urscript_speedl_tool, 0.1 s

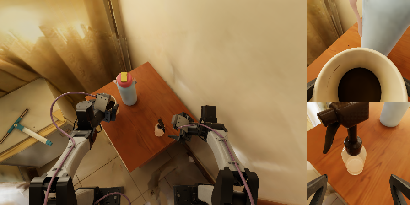R 103 809 218, -77 60 22, 25 -3 97, 83. L -206 789 329, 28 55 79, 94 1 -34, 81. Camera 927, 1 92 39, 100 -2 0

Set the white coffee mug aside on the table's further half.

speedl(in_tool([0.017, -0.012, 0.105, 0.35, 0.62, -0.20]), a=5) # right
rq_move(20) # right
speedl(in_tool([-0.036, -0.088, 0.112, 0.40, -0.07, -0.28]), a=5) # left
rq_move(141) # left
